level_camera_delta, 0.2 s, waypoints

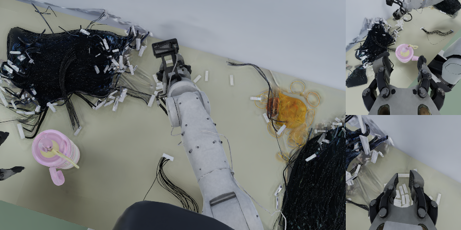R -8 1256 418, -19 65 73, 97 0 25, 28. L -360 1003 118, 73 56 40, 48 0 -88, 69. Camera 1282, 0 98 20, 100 0 0

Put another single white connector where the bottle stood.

R498497500500500500513 L500500500500499500501
